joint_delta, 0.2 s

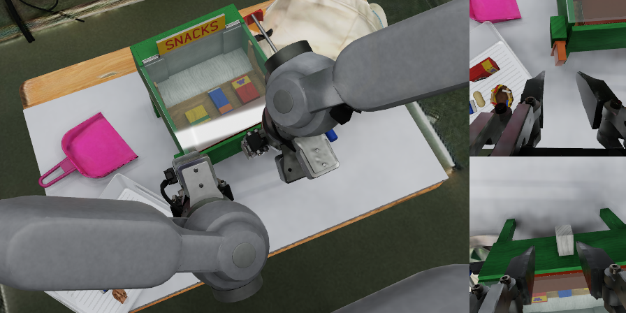R joints 79 64 -121 121 -6 13 -35, 413 -129 190, 25 3 -97, -11 99 0, 41. L joints -47 -73 86 -129 -152 -26 -77, 385 12 192, 56 0 -83, 0 -100 0, 30. Camera 107 48 979, 36 -14 -92, -37 -93 0

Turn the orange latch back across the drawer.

R507489500506500505492501 L500500500500500501499501
